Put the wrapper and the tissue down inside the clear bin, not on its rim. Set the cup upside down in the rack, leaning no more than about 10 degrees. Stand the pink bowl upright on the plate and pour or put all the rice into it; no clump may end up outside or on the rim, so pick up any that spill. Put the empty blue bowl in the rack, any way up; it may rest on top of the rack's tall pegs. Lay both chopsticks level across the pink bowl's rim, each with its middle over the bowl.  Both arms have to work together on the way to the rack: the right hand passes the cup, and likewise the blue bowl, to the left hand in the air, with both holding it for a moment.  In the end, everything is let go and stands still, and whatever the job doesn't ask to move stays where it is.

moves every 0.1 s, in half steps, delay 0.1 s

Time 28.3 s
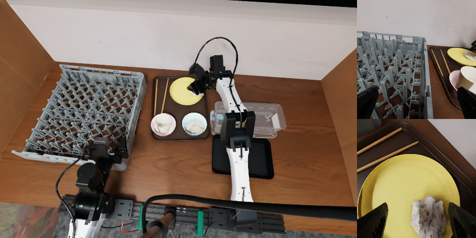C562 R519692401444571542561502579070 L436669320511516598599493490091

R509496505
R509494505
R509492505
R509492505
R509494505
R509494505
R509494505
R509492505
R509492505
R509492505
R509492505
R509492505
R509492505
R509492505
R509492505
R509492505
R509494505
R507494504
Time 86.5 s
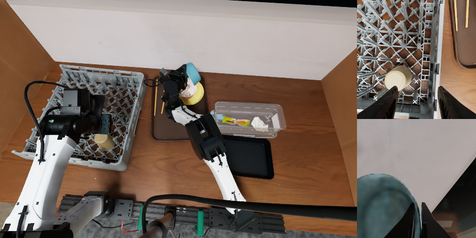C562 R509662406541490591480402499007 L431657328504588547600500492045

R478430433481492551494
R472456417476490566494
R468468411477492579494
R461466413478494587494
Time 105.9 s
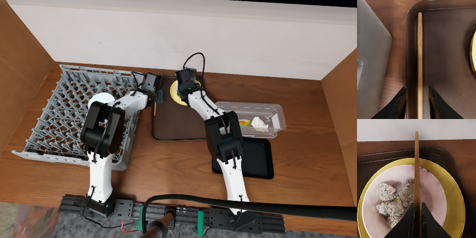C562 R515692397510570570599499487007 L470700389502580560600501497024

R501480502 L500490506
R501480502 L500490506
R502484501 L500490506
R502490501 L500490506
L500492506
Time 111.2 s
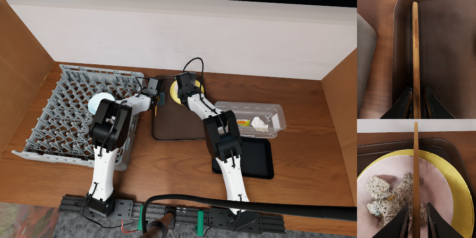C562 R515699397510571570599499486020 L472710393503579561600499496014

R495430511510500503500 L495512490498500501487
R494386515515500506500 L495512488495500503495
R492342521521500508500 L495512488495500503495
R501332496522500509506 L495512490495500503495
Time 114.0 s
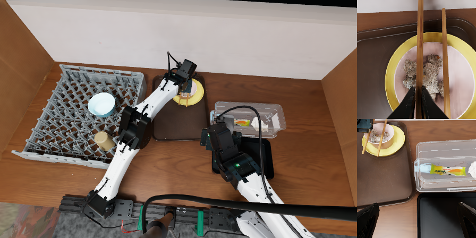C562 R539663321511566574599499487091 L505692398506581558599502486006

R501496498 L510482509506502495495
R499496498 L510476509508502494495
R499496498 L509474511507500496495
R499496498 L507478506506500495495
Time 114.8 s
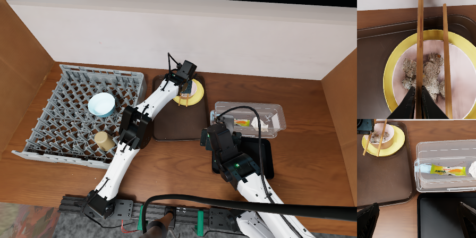C562 R539664321511566574599499487091 L505693398506582557599502486006

R501494498 L508474509506500495495
R501494498 L508474509506500495495
R501494498 L510472509506500495495
R501494498 L510472509506500493495
R501494498 L508476509508500494495
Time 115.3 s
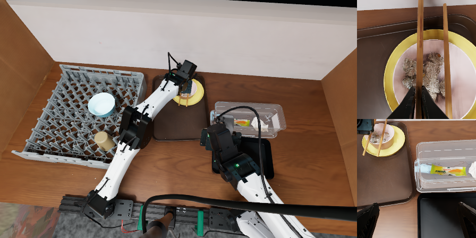C562 R539664321511566574599499487091 L505693398506582557599502486006

R501494498 L508482509506500495495
R501494498 L505486504
R501496498 L503484503
L505484504
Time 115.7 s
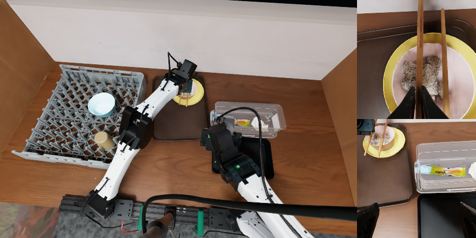C562 R539663321511565575599499486091 L506692398507581558599502486006

L505484504
L505482504
L505484504
L505480504
L505478504506500495495
L507474506508500494495
L507472506510500493495
L506476502508500494495
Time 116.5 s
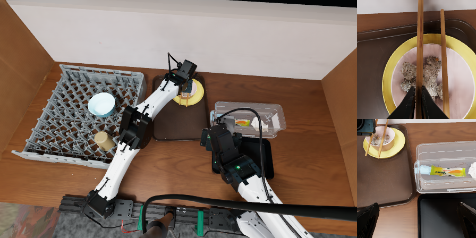C562 R539663321511565576599500486091 L506693399507580559599501486006

L504472501508500494495
L507474504508500494495
L506488502506500495495
L504498499
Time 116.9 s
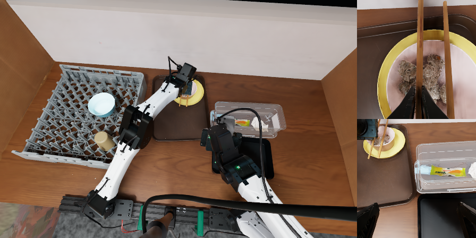C562 R539663321511565576599500486091 L506697399508580560599501486006

L501508496
L500516494498500499495
L496522491495500503495
L496520491
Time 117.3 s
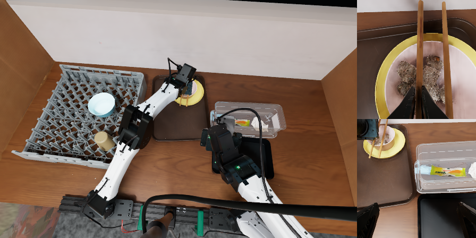C562 R539663321511565576599500486091 L507697400509578561599500486006

L496520491
L496520491495500503515
L496520491495500503515
L498520491495500503511
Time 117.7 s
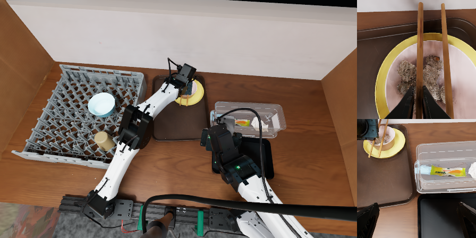C562 R539663321511565576599500486091 L507697400509579561599500486014

L498516493
L500516494
L499514496
L498494491
L496476486
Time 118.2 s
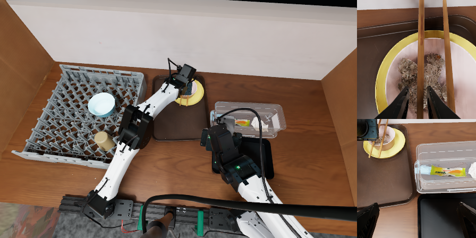C562 R539663321511565576599500486091 L506698399508579560599501486020

L500430487503500497500
L503380490510502493500
L495356480517500491506
L488338469524500490506
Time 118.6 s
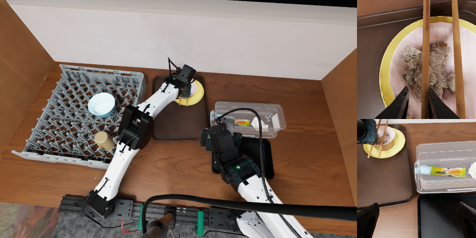C562 R539663321511565576599500486091 L504698396505583556599503486021

L468340439525500493515
L448358414526498497512
L433388393523498500518
L433408380523500500513
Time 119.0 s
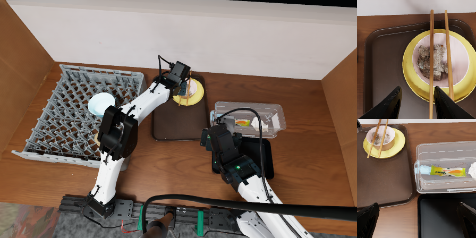C562 R539663321511565576599500486091 L497679386507577563599501487040

L433422374521502498519
L429432373520502497514
L426434376520500497519
L423436379521500498513
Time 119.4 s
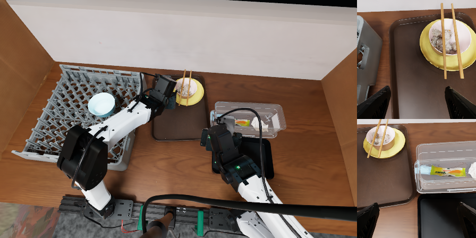C562 R539663321511565576599500486091 L484671365508573568599502487066

L424444382519500499518
L422452383516500501512
L443462410515500500510
L458472436513500500500
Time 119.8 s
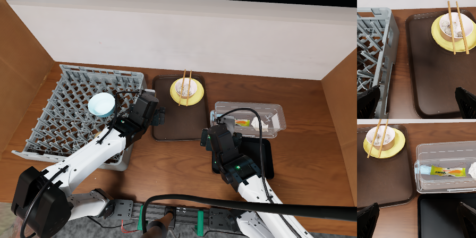C562 R539663321511565576599500486091 L470664346508567573599502487088

L483496472504502499500
L493516494496502499500
L498516499
L502512499
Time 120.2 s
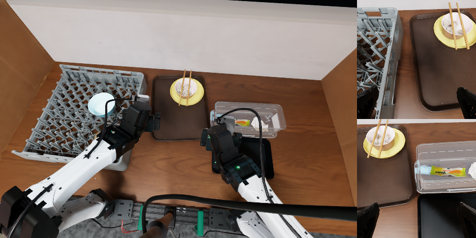C562 R539663321511565576599500486091 L467663341509566574599502487091

L501502496
hold
hold
hold
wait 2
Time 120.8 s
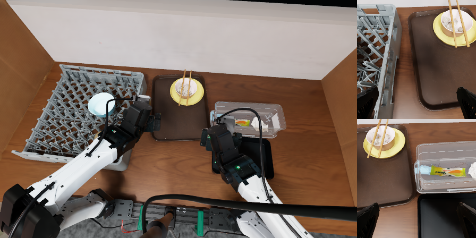C562 R539663321511565576599500486091 L468664341509567573599501486091

hold
L498496499
L499494502
L500492500
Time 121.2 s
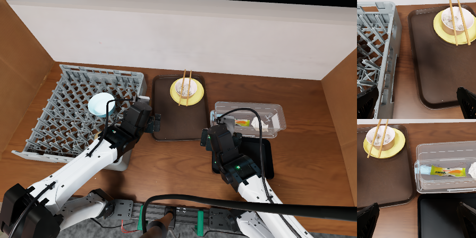C562 R539663321511565576599500486091 L467666341509568573599501486091

L500492500
L500492500
L500492500
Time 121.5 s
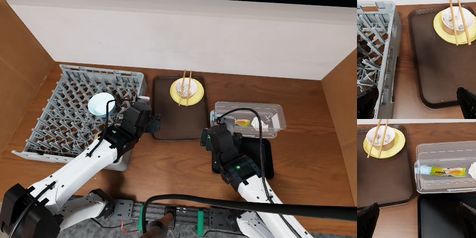C562 R539663321511565576599500486091 L467666341509568573599501486091

done
